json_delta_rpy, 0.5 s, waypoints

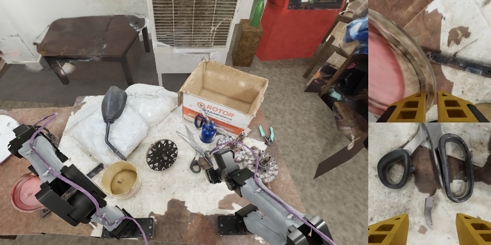R 214 -132 66, 46 18 -87, 38 -93 0, 44. L 176 501 176, -12 27 -96, 81 -52 -25, 8. Camera -83 20 899, 56 -2 -83, -2 -100 1

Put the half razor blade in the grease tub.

{"right": {"position": {"x": 3.7, "y": 2.8, "z": -8.6}, "rotation": {"roll": 0.6, "pitch": -1.5, "yaw": 1.0}}, "left": {"position": {"x": 0.0, "y": 0.0, "z": -0.1}, "grip": 0.00}}
